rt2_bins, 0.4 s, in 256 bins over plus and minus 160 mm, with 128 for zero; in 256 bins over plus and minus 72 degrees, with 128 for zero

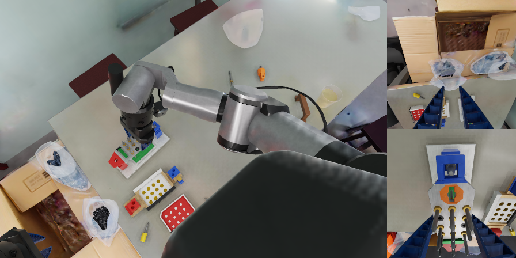R 461 -23 95, -1 25 -97, -100 -9 -1, 58. L 351 311 188, 15 -5 -99, 99 0 15, 25. Camera 142 -1 886, 28 -23 -93, -64 -76 0

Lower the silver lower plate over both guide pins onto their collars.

0 128 127 130 126 128 128 142 128 128 128 128 128 128 193
